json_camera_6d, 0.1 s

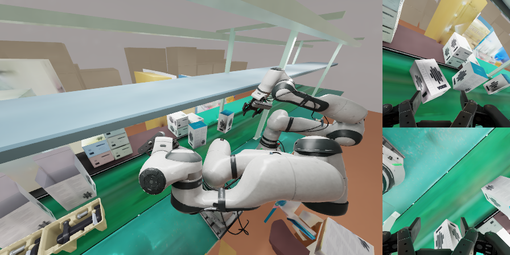R 442 -93 946, -15 70 70, -98 -19 -3, 70. L -122 112 648, -8 -6 100, 77 -64 2, 70. Camera 790, 1 -85 -53
{"right": {"position": [0.442, -0.093, 0.946], "rotation": [-0.112, 0.694, -0.711, -0.982, -0.187, -0.028], "gripper": 0.070}, "left": {"position": [-0.122, 0.112, 0.648], "rotation": [-0.638, -0.764, -0.097, 0.766, -0.642, 0.018], "gripper": 0.070}}

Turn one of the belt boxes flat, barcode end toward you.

{"right": {"position": [0.394, -0.061, 0.949], "rotation": [-0.117, 0.737, -0.666, -0.980, -0.193, -0.041], "gripper": 0.070}, "left": {"position": [-0.130, 0.115, 0.665], "rotation": [-0.344, -0.935, -0.082, 0.938, -0.346, 0.017], "gripper": 0.070}}
